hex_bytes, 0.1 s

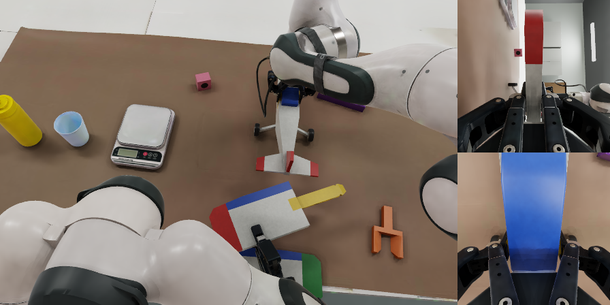R 185 754 604, 0 100 0, 99 0 -11, 57. L 77 746 217, -34 0 94, 1 -100 0, 17. Camera 856, 2 87 49, 100 -2 0

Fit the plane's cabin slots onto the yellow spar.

8007FF7E1800800800CF482480B80D800800800FFD
